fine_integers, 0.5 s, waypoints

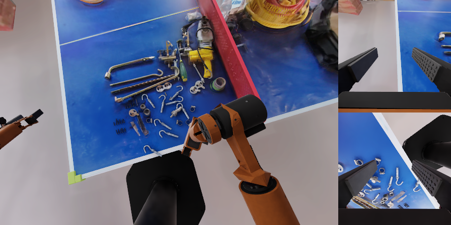R 289 -215 93, 1 1 -100, -83 56 0, 72. L 534 384 147, 71 0 -71, 2 -100 2, 72. Base. Camera 276 -157 651, 23 0 -97, -25 -97 -5
28885,-21452,9286,-14711,27650,22,7215,53419,38439,14687,28897,449,11936,7214,0,0,0

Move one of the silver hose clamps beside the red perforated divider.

28893,-21470,9285,-14704,27618,2,7215,53446,38434,14750,28888,452,11952,7214,2552,219,126
